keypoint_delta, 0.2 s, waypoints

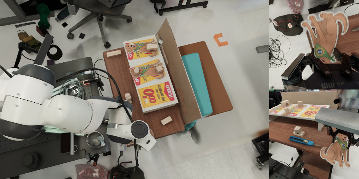R 26 1152 95, -1 100 0, -2 0 100, 61. Camera 1159, 1 95 30, 100 -1 0

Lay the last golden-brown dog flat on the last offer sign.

R500469500499500513500500487
